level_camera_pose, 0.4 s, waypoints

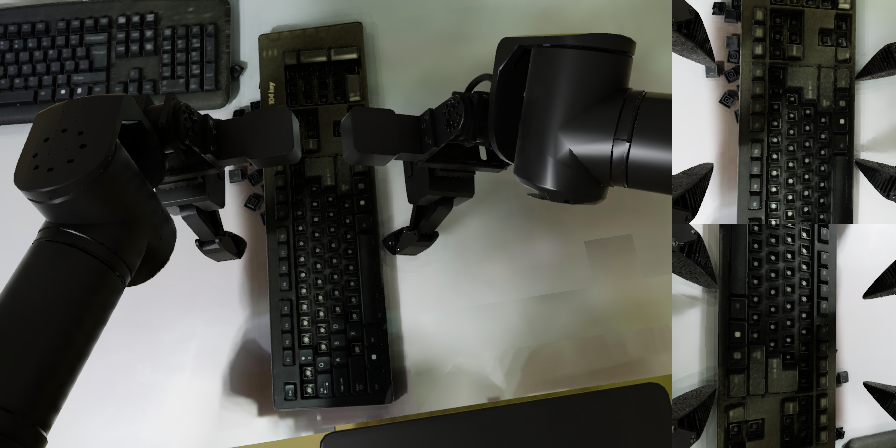R -4 858 253, -45 89 -3, -7 0 100, 92. L -163 831 246, 21 98 2, 7 1 -100, 92. Camera 865, -6 96 26, 100 7 0
R499715313455589497493500600092 L459708312521598502507501400092

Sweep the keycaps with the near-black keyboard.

R500714313455589497493500600092 L460710311520598502507501400092
